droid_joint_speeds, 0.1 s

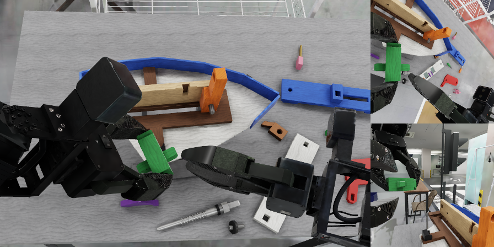R joints -30 -93 55 -143 -150 13 9, 325 -58 343, 37 90 -21, -1 -23 -97, 47. L joints -70 48 -56 -130 122 65 33, 340 -14 325, 23 -62 -75, -91 -41 6, 68. Camera 153 3 867, 40 -10 -91, -6 -99 8

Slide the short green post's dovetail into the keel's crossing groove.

[0.01, 0.10, 0.00, -0.02, 0.03, -0.07, -0.06, 0.53, 0.00, 0.00, 0.00, 0.00, 0.00, 0.00, 0.00, 0.74]
